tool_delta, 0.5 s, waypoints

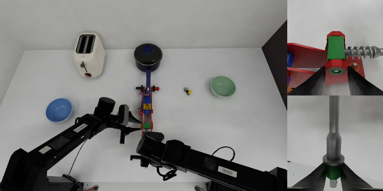R 5 711 55, -33 94 0, 94 33 -2, 18. L -26 714 199, 88 47 -3, -3 0 -100, 26. Camera 805, -1 90 44, 100 1 0

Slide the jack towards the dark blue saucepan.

R509501499515500500482 L500500500500500500474
